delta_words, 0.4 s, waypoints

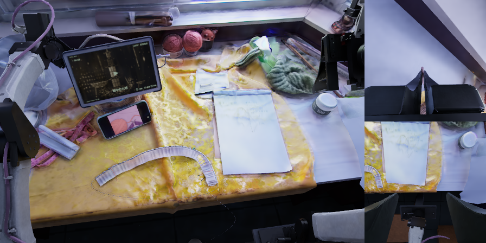R 335 400 319, -7 86 50, 99 2 12, 87. L -380 645 626, -15 66 73, 66 -49 58, 3. Camera 711, 2 87 49, 100 -2 0

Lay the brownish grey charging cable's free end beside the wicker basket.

R right 0 tipaway 0 L left 16 up 33 near 12 tipnear 1 ccw 5 tipleft 2 close 3
